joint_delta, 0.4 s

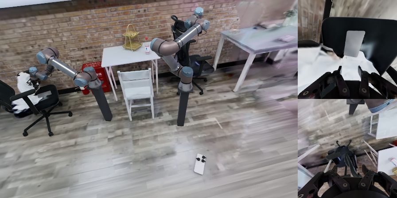R joints 44 -127 110 -95 -70 -41, 377 -601 1092, 50 -1 -87, 0 100 -1, 88. L joints 171 -36 81 -163 -81 -56, -51 1386 614, -10 48 -87, -66 -69 -30, 59. Camera -1279 -377 1671, 72 15 -68, 14 -99 -7

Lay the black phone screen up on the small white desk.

L490664169840535568499
